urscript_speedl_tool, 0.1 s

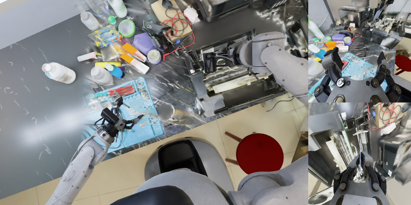R 167 792 250, -30 91 29, -11 -33 94, 2. L -200 824 53, 63 17 76, 77 -1 -64, 103. Camera 1005, -13 99 8, 99 13 0

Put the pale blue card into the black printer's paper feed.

speedl(in_tool([-0.021, -0.001, 0.004, -0.02, -0.01, 0.00]), a=5) # right
rq_move(255) # right
speedl(in_tool([0.000, 0.000, 0.000, 0.00, 0.00, 0.00]), a=5) # left
rq_move(35) # left
